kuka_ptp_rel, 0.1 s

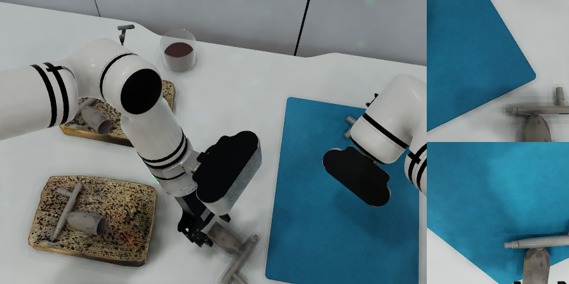R joints 73 110 -159 -26 52 46 -90, 555 -208 52, 53 -26 -81, 55 83 8, 40. L joints -63 -98 147 52 -102 -59 79, 315 48 50, -15 -33 -93, -91 41 0, 41. Camera 114 10 775, 42 8 -90, 19 -98 0

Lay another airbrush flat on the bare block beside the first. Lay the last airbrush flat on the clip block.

R: PTP_REL {A1 -0.07, A2 1.78, A3 1.16, A4 4.29, A5 1.65, A6 -2.26, A7 -3.82}
R: GRIP(40.4)
L: PTP_REL {A1 0.35, A2 -1.57, A3 -0.11, A4 -2.50, A5 -0.17, A6 0.31, A7 1.79}
L: GRIP(42.0)
